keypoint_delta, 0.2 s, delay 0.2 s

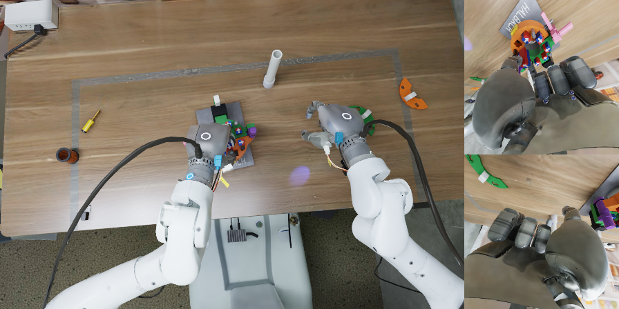R 195 740 197, -21 97 12, -32 5 -94, 32, tips -56 -139 236, -54 -179 235, -27 -142 136, -6 -143 132, 16 -145 128. L -6 726 134, 19 98 1, -27 5 96, 14, tips -45 157 223, -44 180 225, -21 153 128, -1 156 123, 20 157 118. Camera 888, 0 99 16, 100 0 0

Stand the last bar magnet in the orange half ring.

R546520505516500509499501501t499502500i499498500 L517528499501500485493501511r500500500
